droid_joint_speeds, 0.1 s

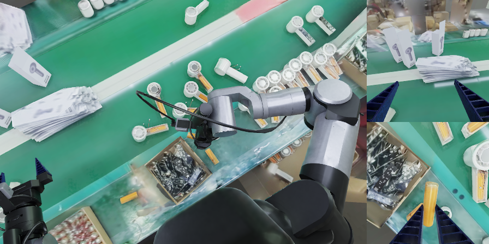R joints -54 -67 60 -121 -71 71 -74, 308 -174 110, 9 22 -97, 76 -64 -8, 22. L joints 3 34 16 -115 40 35 96, 495 379 240, 96 -6 -28, -8 -99 -6, 103. Camera 173 -26 1023, 23 -14 -96, -52 -86 0

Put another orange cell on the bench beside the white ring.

[0.19, 0.16, 0.12, 0.35, 0.19, -0.25, -0.11, 1.00, 0.00, 0.00, 0.00, 0.00, 0.00, 0.00, 0.00, 0.00]
